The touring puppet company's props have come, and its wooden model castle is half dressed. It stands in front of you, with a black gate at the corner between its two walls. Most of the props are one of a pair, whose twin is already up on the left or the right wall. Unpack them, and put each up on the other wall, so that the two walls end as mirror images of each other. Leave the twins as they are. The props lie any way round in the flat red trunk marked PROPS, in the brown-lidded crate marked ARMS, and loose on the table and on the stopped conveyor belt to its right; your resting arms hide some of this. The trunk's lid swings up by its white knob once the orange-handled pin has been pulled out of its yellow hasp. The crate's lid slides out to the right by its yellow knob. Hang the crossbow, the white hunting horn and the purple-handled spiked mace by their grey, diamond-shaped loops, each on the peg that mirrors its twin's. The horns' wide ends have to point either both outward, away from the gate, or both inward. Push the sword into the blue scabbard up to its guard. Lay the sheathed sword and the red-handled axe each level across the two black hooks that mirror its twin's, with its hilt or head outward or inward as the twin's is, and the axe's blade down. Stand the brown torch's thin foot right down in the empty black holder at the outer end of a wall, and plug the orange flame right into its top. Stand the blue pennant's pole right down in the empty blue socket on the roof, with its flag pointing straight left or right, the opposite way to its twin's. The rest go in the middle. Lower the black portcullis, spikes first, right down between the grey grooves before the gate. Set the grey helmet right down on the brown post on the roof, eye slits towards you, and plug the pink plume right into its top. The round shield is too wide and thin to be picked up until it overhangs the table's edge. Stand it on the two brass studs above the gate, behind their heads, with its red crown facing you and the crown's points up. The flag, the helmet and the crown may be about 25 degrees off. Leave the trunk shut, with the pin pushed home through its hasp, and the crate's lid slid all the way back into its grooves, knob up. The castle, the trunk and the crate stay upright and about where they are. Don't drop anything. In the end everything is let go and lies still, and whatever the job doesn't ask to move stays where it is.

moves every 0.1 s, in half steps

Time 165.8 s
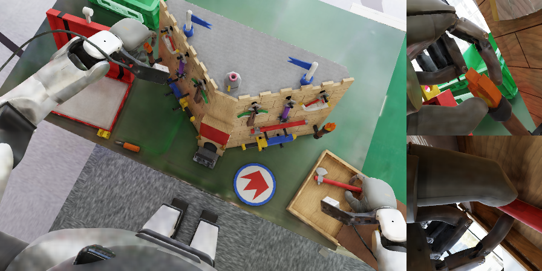C576 R611741271505600498529500596027e599672185 L459703367498598521436515424022e389664297

R502510506500500500492 L496462495
R503506508500500500492 L497466497
R502504506500500500481 L497480499
R501502502500500500483 L499490503
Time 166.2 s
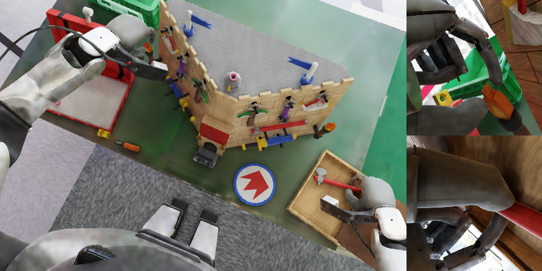C576 R611742272505600498530500596012e598672187 L459698366498598521436515424022e387662297

R501500502500498500492 L499498503
R501500502500498500492
R501500502500500500492
R497500499498494501492
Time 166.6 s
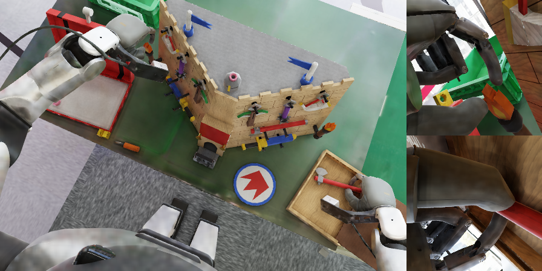C576 R611742272505600498529500596012e598672187 L459698366498598521436515424022e387662297

R499498496494488502492
R498498494492484501492
R500498494494484500492
R500500494496484499492
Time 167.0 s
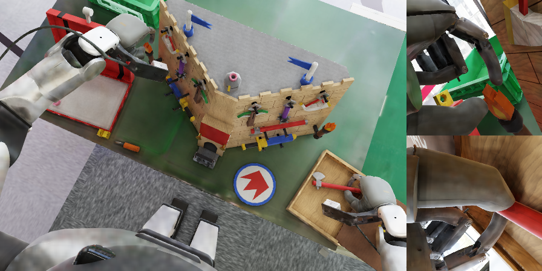C576 R610742270504600494517505598012e599671189 L458698367498598521436515424022e387662298

R500500494496484499492
R496500495496482499492
R494500496497482499492
R493500498500482500492
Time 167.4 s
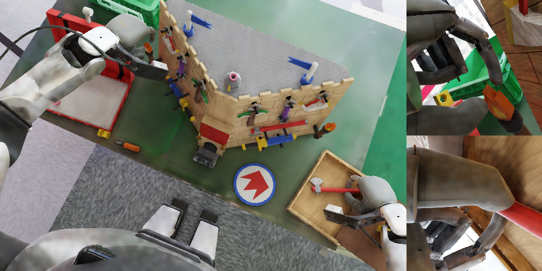C576 R609742269505600493505507600012e600670191 L458698367498598521436515424022e387662298

R491500499500482500492
R489500499498482501492
R487500500499482503492
R487498500501482504492
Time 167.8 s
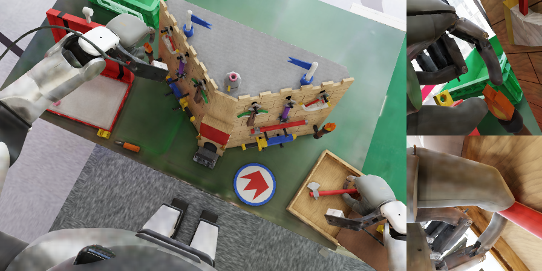C576 R607742269505600493492507599012e600670194 L458698367498598521436515424022e387662298

R487496500499484504492e506486523
R491492503500486506492e510482522
R496488501501488504492
R499476504506496500492
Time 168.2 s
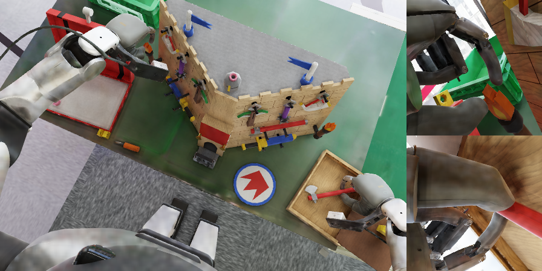C576 R605740269502600494483506598012e601668197 L458698367498598521436515424022e387662298

R499464504510502499492
R503464501509506495492
R503466501508506493492e525468473
R500480500505502496492e517476488
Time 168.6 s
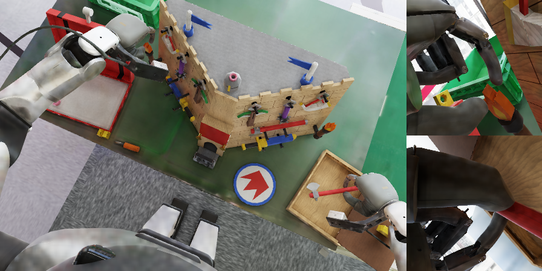C576 R604734269504600500486501599012e605664192 L458698367498598521436515424022e387662298

R503492501
R501496504
R501496504
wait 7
R486490503499496503492
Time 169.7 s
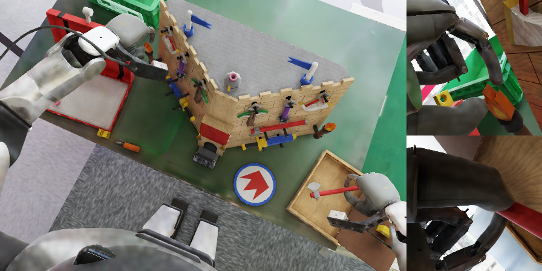C576 R604732270504600500486500599012e605662191 L458698367498598521436515424022e387662297

R472480503498490507492
R449462507498484511492 L497492486500506500500
R432452510499480515492 L497486473500512500500
R413444517499476517492 L497484465499514503500
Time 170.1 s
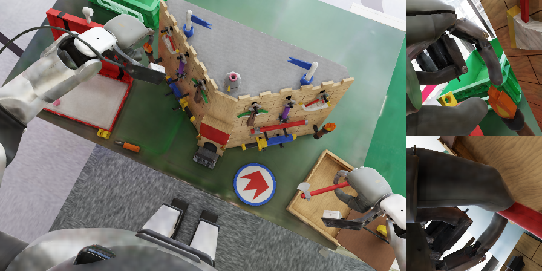C576 R592725272495600499474500596012e606660192 L458695364499598522433515428022e384661297

R404444516498476518492 L497484461499516503500
R398440518498476518492e506482525 L500478451499520503500
R396442516498476518492e505484532 L500476443497522505500
R398440518499476517492 L508462425498532507500
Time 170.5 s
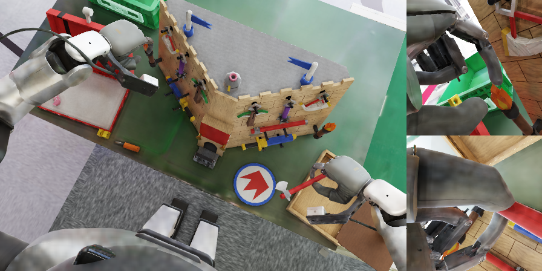C576 R571713275482598495458498591012e607658197 L458689353500598521422513439022e379659297

R395442514499476517492 L516450410499540509500
R394442513499476515492 L522438404501544510500
R394442513497476516492 L527436400501544510500
R394442513499478515492 L532436401501544510500
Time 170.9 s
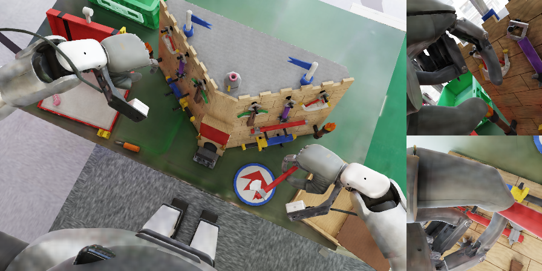C576 R550701277472595489444493583012e604659205 L463677333499598521406507465022e376652299

R394442511499480515492 L532436401501546510500
R396440510498480513492 L534434400503546509500
R396440510500480513492 L537434399503546509500
R396440510500482513492 L537438399503548509500
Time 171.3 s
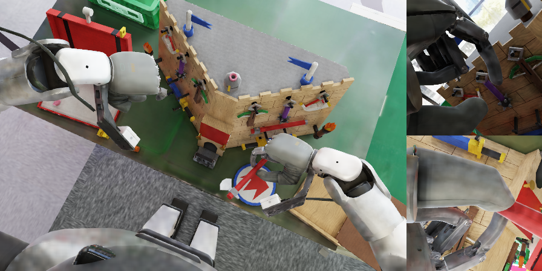C576 R528689279465592483434489574012e599661216 L469664313499597522400500497022e381645304

R395440508500482513492 L539440398503548509500
R396438506500482513492 L541444395504548511500
R396438506500482513492 L544448394506548511500
R410446503499486511492 L550464399506548511500e589434527
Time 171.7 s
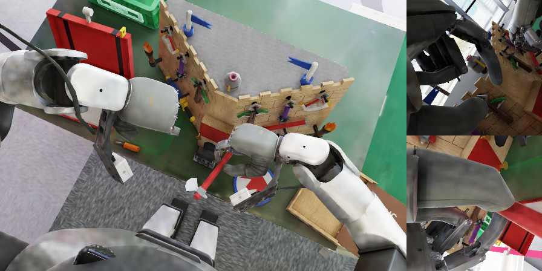C576 R506677280459589477426483566012e590662228 L478653292500597525405492531022e396636310

R423452503499488509492 L555478401506546513500e595428519
R446468503500492506492 L549496420509538514500
R465478503501494504492 L544506430509532514500
R487490504 L533514447506526513500
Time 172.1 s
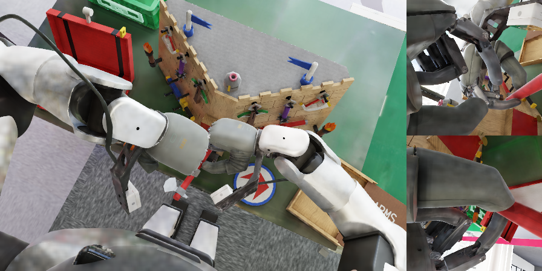C576 R497671280458587475423481561012e584661235 L488652276498595530417482553022e413626312

R495494504 L525518456506522511500e553462495
R501498502 L516520467506516511500e538466493
L509518478506514511500
L504510486502508506500
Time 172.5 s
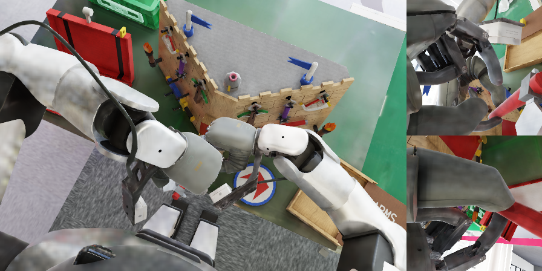C576 R496671281458587475423481561012e584661235 L491655270496594533425475561022e421621311

L500504494
hold
L499502496
hold
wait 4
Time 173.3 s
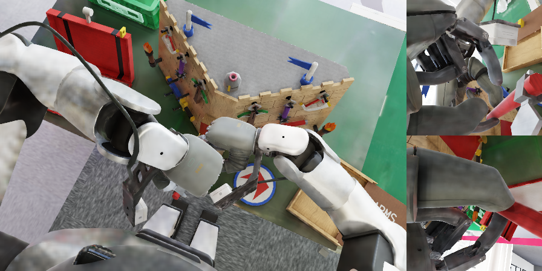C576 R496670281458587475423480561012e584661235 L491656270496594533425475561022e422621311

L501514504500502500500
L505528509502504499500
L504536511
L503538514500502500500
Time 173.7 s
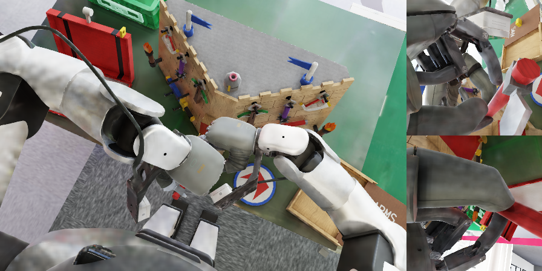C576 R496670281458587475423480561012e584661235 L492661271497594535427475563022e421623311

L500532513
L498526511
L500516506500500500493e499526498
L503510501500500500493e506524498
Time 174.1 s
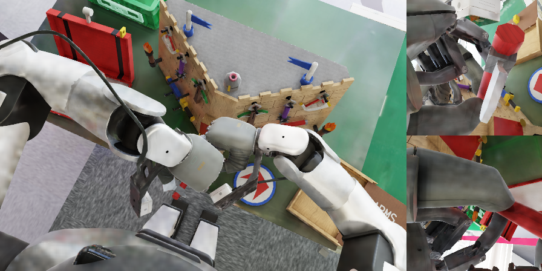C576 R496670281457587475423480561012e584661235 L492666273497594535427474563021e420626311

L505502496498500501481
L502500499500500500482
L503498501500500500494
L503498501501500497495
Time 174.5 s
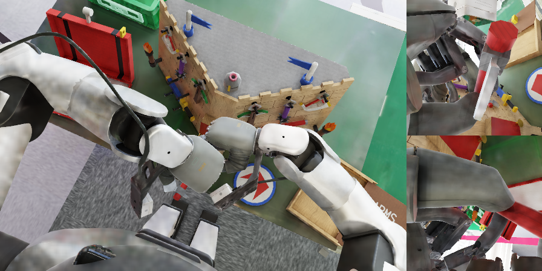C576 R496670281457587474423480561012e584661235 L492666272496594534427474563010e421628311

L503498501501500497495
L503498501499500498495
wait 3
L503498501
L503496501
L503496501
L503498501
L503498501
R500502500500502500520 L503496501
R500502500500502500520 L503496501
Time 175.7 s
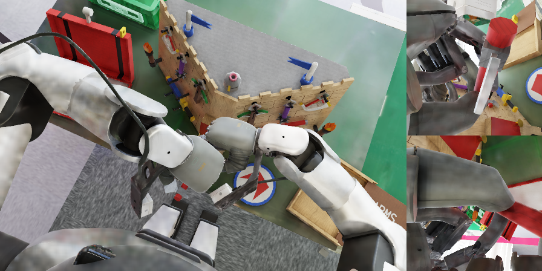C576 R496670281457587475424480561017e584661235 L492666272496594534427474564009e421628311

R500502500500500500512 L503496501
hold
hold
hold
